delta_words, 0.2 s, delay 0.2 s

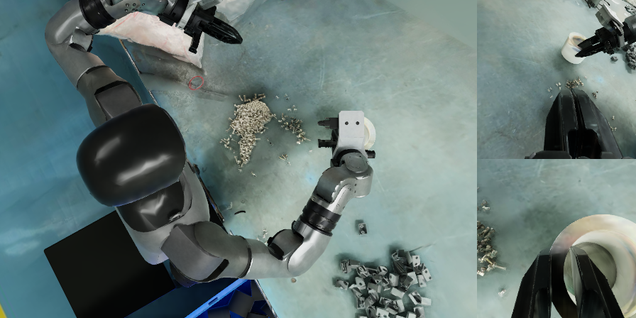R 204 1171 291, -2 74 67, 100 1 3, 14. L -3 1041 434, 86 39 -32, -17 -38 -91, 0. Camera 1212, 0 98 20, 100 0 0

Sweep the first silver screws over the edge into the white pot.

R left 5 up 25 near 7 tipnear 1 tipleft 1 close 14 L tipaway 0
